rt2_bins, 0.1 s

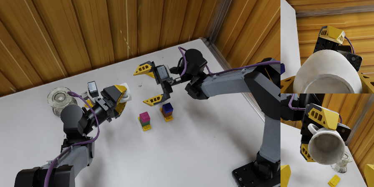R 362 3 214, -1 100 3, 93 0 38, 88. L 355 70 216, 38 -93 2, -5 0 100, 60. Camera 5 145 803, 49 -19 -85, -36 -93 0

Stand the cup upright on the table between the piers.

0 128 129 128 128 128 128 13 128 128 128 128 128 128 203
